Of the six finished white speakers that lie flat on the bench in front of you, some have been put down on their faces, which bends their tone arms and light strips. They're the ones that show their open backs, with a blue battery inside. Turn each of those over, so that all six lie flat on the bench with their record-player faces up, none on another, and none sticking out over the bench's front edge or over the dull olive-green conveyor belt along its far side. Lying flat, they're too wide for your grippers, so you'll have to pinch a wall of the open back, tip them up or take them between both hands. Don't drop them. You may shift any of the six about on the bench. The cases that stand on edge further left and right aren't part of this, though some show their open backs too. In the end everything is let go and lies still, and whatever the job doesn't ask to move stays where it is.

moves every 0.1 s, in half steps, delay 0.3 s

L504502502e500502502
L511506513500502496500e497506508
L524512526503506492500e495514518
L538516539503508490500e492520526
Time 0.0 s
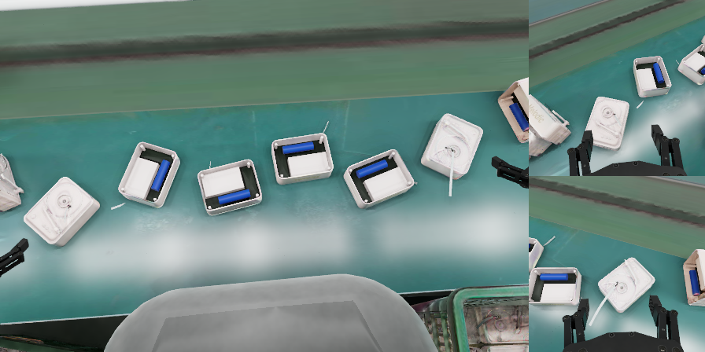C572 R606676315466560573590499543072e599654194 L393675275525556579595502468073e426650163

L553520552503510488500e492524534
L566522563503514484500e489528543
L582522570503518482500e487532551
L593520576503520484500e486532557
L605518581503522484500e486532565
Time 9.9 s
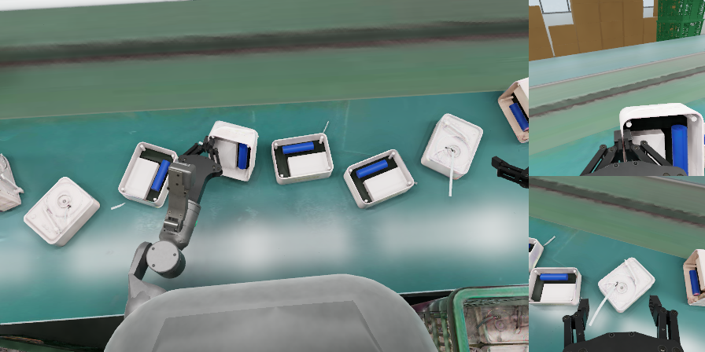C572 R606676315466560573590499543072e599654194 L471703332524503597597500476002e438670195

L494502504522482497498e513508539
L504508500516486499498
L502506502508494499498
hold
hold
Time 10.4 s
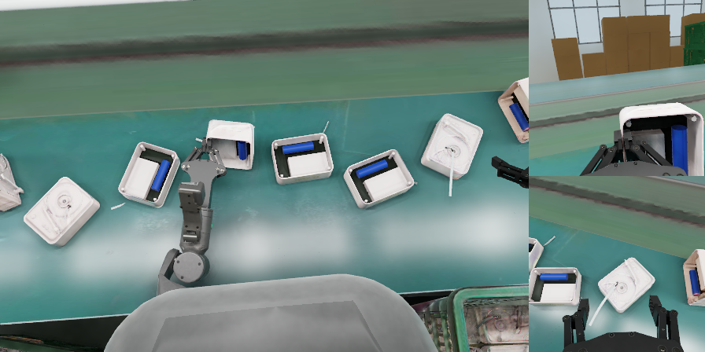C572 R606676315466560573590499543072e599654194 L470704332508485599600500492002e445671200

hold
hold
L498502496490498501514
L498504494480500501507
L497502488480500501500
L497496492488500501500e469494482
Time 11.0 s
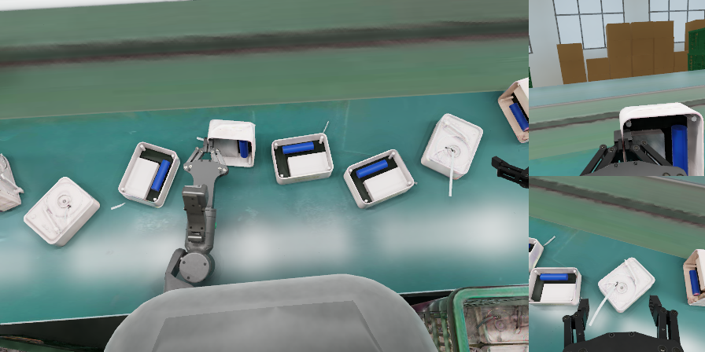C572 R606676315466560573590499543072e599654194 L470704333506484598600500494003e446672202

L497498492486500501500e467494486
L503502492480502503500
L503498490480500501500
L501500492474500502500
L499502492468500502500
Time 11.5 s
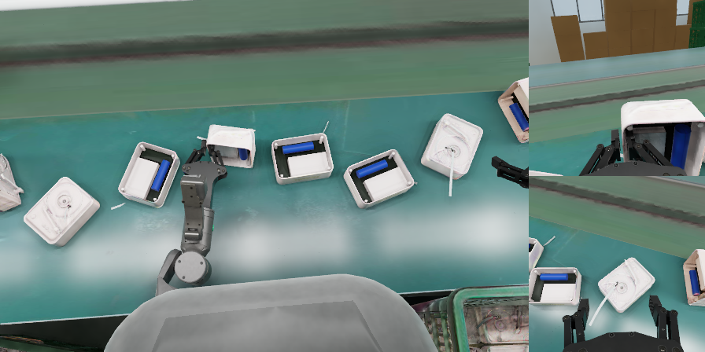C572 R606676315466560573590499543072e599654194 L469706331506501600600500494008e441670196

L496496496470500502500e482496495
L496496498470500502500e484500507
L500492502470500502500
L500490506470500502500
L497490510470498502500
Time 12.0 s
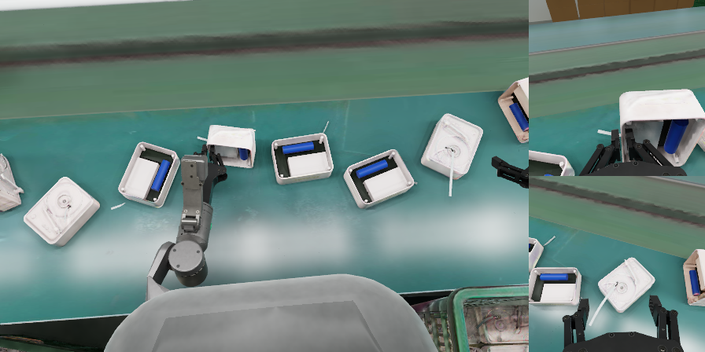C572 R606676315466560573590499543072e599654194 L470709329506529595600500494008e439669193

L495490512470498502500
L497488510484500501500
L495488508
hold
hold
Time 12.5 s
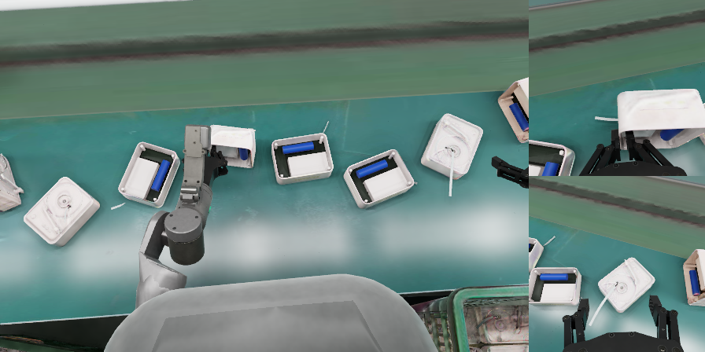C572 R606676315466560573590499543072e599654194 L470710329506555583600500493008e441671198

hold
L498500502500498500491
L498500502500498500491
L499498490512500499500
L497498480524500498500
L500506472524500500500
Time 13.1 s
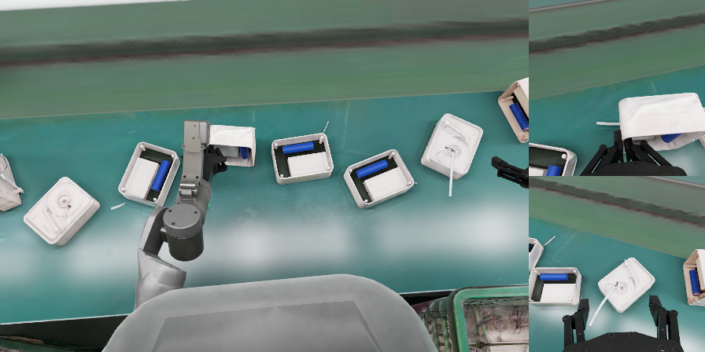C572 R606676315466560573590499543072e599654194 L470708330505556583600500494002e441671199

L502508474522502499498e476488466
L502508476520502499498e478488472
L499508478518500501498
L503506482516500499498
L503506484516500499498
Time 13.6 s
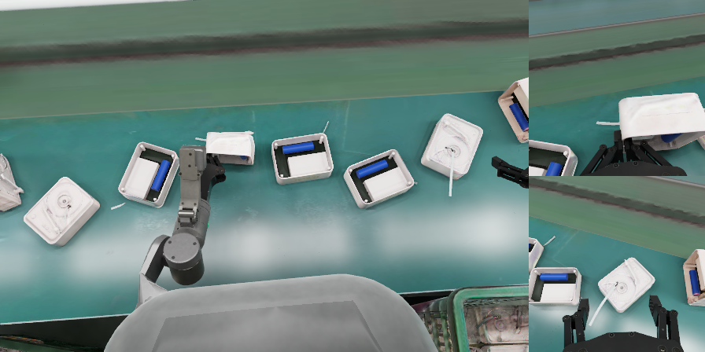C572 R606676315466560573590499543072e599654194 L469707326506538593600499494002e437669191

L501506486514502501498
L501506486512502501498
L501504488512500499498
L503504488510500499498
L503504490510500501498
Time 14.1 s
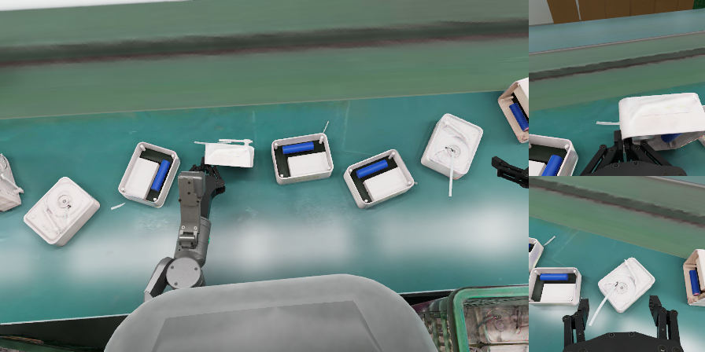C572 R606676315466560573590499543072e599654194 L469708322506523597600500494002e435667187

L505504492508500501498
L505504492508500499498
L503504492508500499498
L503504492508500501498
L503504492510500501498
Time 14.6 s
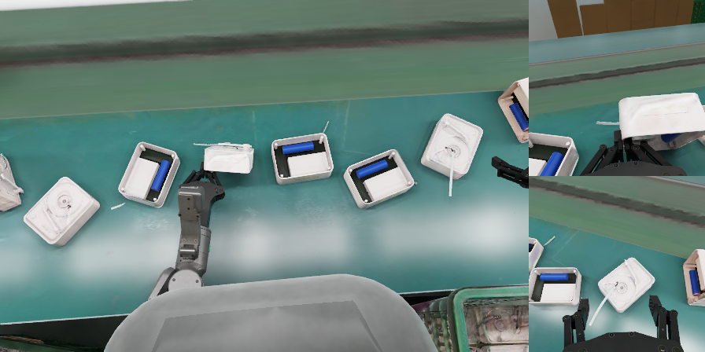C572 R606676315466560573590499543072e599654194 L469709320506514599600500494002e436667186

L503504492510502499498
L503504492508502499498
L503504492508500501498
L503504492510500501498
L504504496506500500498
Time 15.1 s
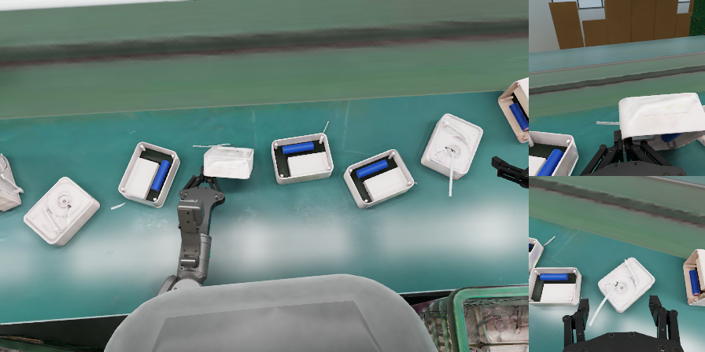C572 R606676315466560573590499543072e599654194 L468709318506505600600499494002e436667187

L504502500
hold
hold
hold
hold
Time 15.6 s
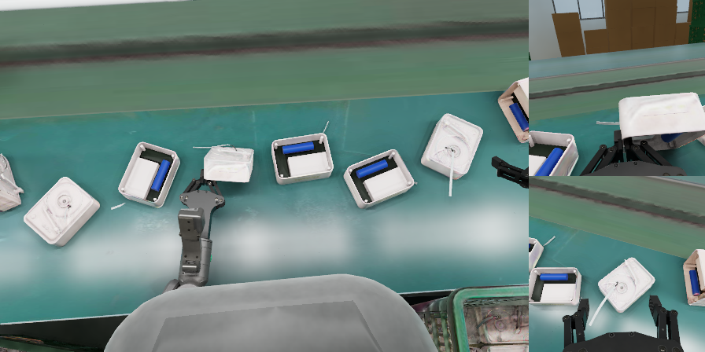C572 R606676315466560573590499543072e599654194 L468710317506500600600500494002e437668187

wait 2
L501510490494500500514
L499520482486500501512
L500522476484500501509
L499510482490500499500
L497512484490500499500
L497516482486500499500
L497518482486500501500
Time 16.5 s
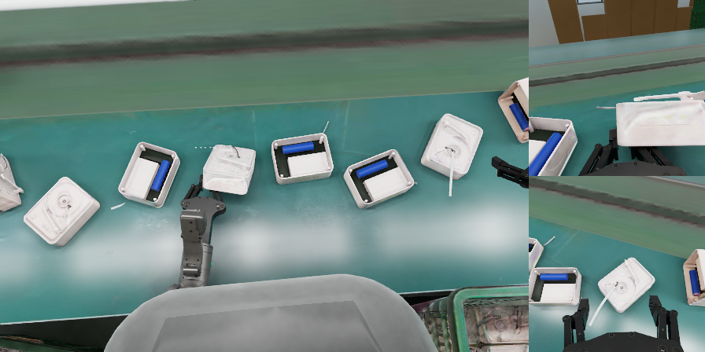C572 R606676315466560573590499543072e599654194 L469714314506509599600500494013e436666184

L495518482486500501500
L495512488490500499500
L495510488490500499500
L495514484486500501500
L495518482484500501500
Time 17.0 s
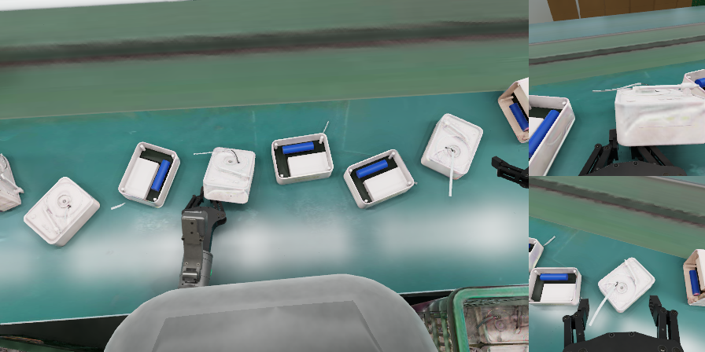C572 R606676315466560573590499543072e599654194 L469719309506522597600500494013e435665181

L493516484484500501500
L493510489490500499500
L495508488488498499500
L495514482480498501500
L495512480480498501500
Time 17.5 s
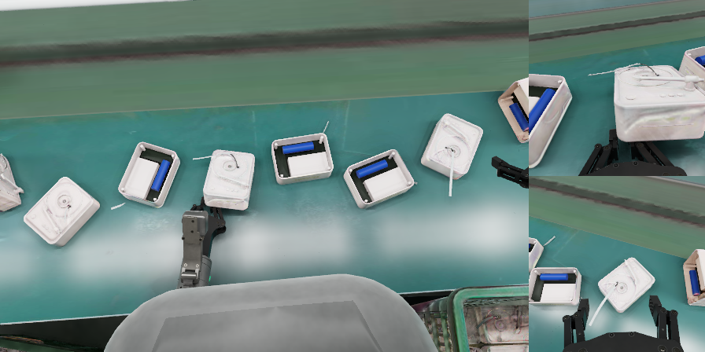C572 R606676315466560573590499543072e599654194 L469724305506535593600500493013e434663178

L493506487488500501500
L493504484484500501500
L493504478476498502500
L493500484484498501500
L495500486488500499500
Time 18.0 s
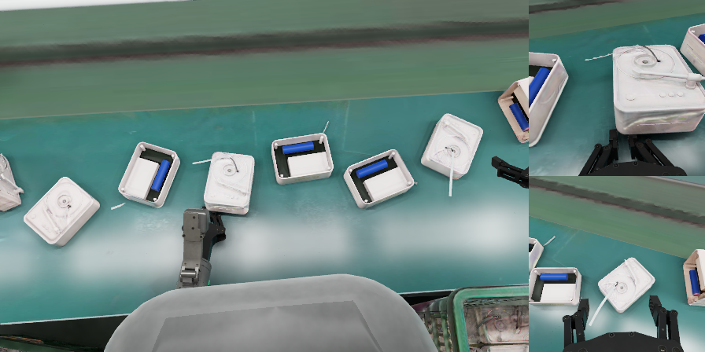C572 R606676315466560573590499543072e599654194 L469728300506550586600500493013e433662176

L495502482484500501500
L495492480484500501500
L495482480484498501500
L495480486490498501500
L496472498
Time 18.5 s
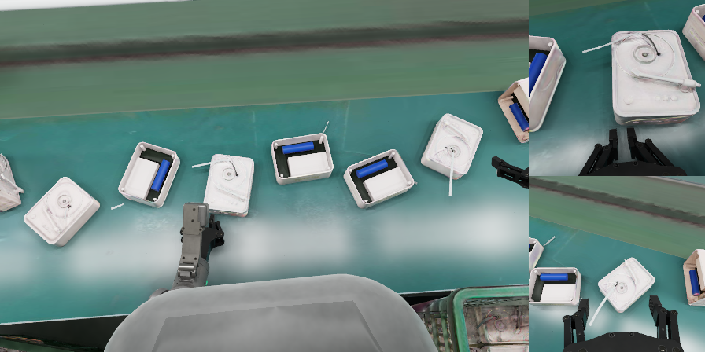C572 R606676315466560573590499543072e599654194 L468729295505563577600500493013e433661175

L496470500498498498500
L496466504498500500500
L496466504498500500500
L496466504
L496466504
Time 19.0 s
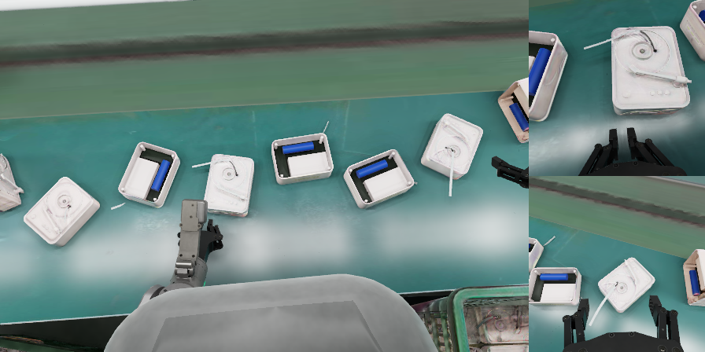C572 R606676315466560573590499543072e599654194 L468724292505569572600500493013e434660173

L496468502498498500500
L496468502
L498476506
L498490504
L498496502
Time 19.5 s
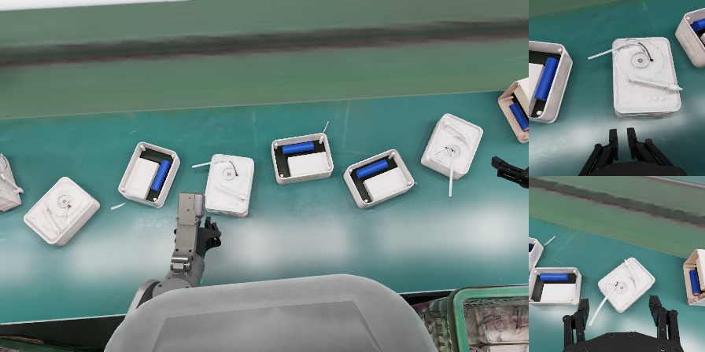C572 R606676315466560573590499543072e599654194 L468716292505571570600500493013e434660173

L498498502
L498498502
L498496502
L498496504
L498498502
L498498502
L498496502
L498496502
L498498502
L498498502
L498498506e494502506
L495498514500504498500e477504518
L492500524498508498500e454506535
L482500533498510498500e434506552
L469496540498510500500e420500565
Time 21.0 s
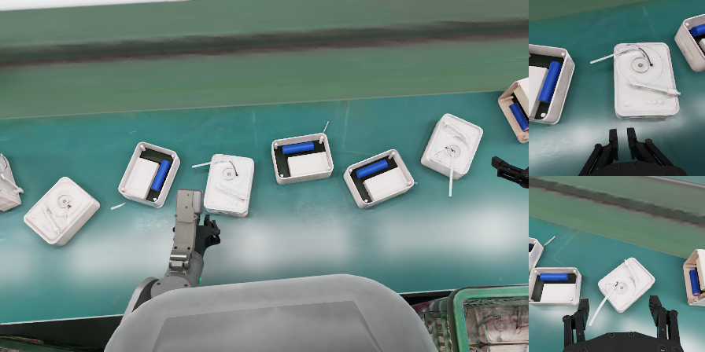C572 R606676315466560573590499543072e599654194 L468715292504571570600500494013e434660173

L457494543496510504500e413492572
L447488547494510506500e415482577
L439482548494506506500e419474575
L435478546495504508500e426466565
L437476538495502508500e438464554
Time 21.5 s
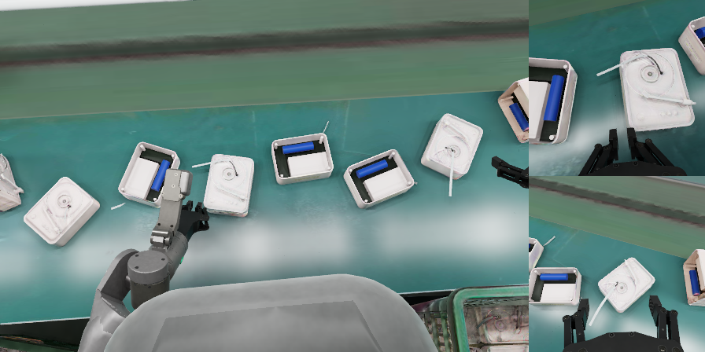C572 R606676315466560573590499543072e599654194 L462715300513575565599497485013e416660188

L448478531496500506500e453468539
L466484522e472480524
L485492509e489490509
L498498502
hold
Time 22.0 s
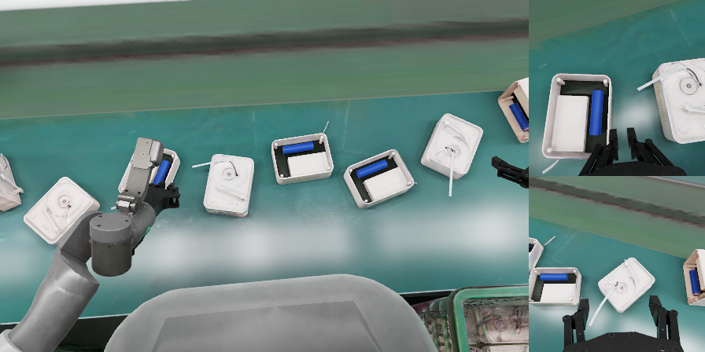C572 R606676315466560573590499543072e599654194 L449712308511579560598499482013e400653201

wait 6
L500502504500502500500e495496508
L497510518496508500500e486490527
L486520533492514501500e475478550
L463522548492514503500e466464564
L438518554492512505500e461454568
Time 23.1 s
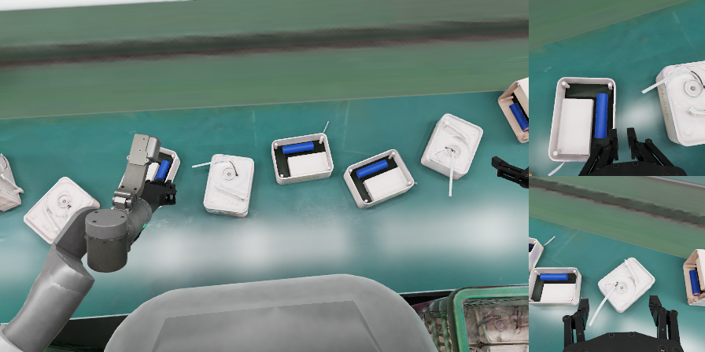C572 R606676315466560573590499543072e599654194 L448711310512579560598499481013e398651204

L416508557491508507500e464446562
L406496554492502505500e468446552
L413490544494498506500e475452538
L440490528e485468521
L475494510e493488508
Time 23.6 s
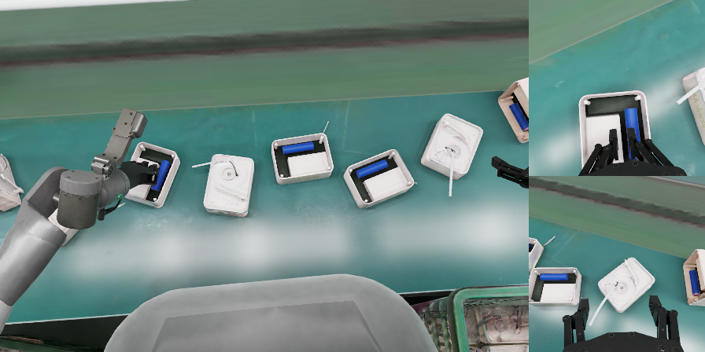C572 R606676315466560573590499543072e599654194 L436716321517584551595499470013e390642218

L496500502
hold
hold
hold
hold
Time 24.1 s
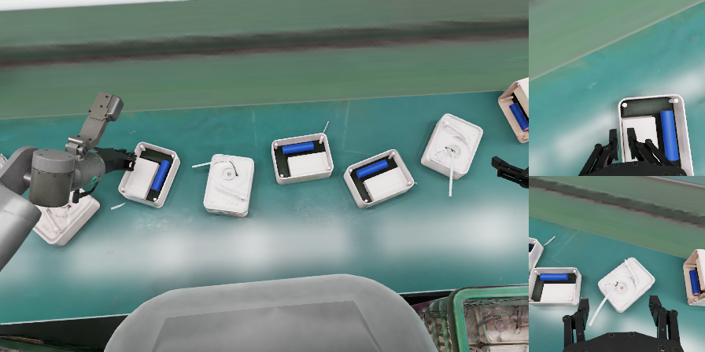C572 R606676315466560573590499543072e599654194 L426714326515586550596500471013e387636223

L502508504494500502500
L503512510490500503500
L505510516490502503500
L503510514492502501500
L503510512492500501500
L503510510492500503500
L503506512494500504500e504492528
L499508508e500486524
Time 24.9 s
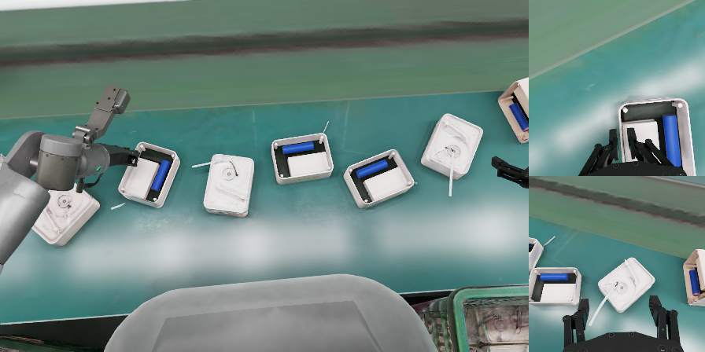C572 R606676315466560573590499543072e599654194 L427717328514590542596499470013e390638229

L496508506496500504500
L496508502494500504500
L502506504494500502500
L502508502
L502508504496500502500e501488518
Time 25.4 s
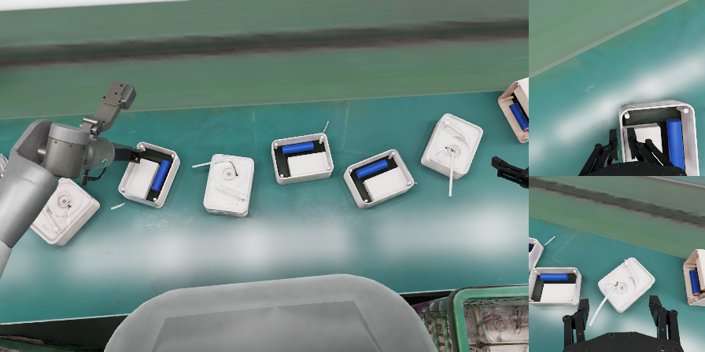C572 R606676315466560573590499543072e599654194 L427720329511592537596500470013e392638235

L500508502494500502500e501484522
L496506506
L498508504496500502500
L502508502494500502500
L502506504494500502500
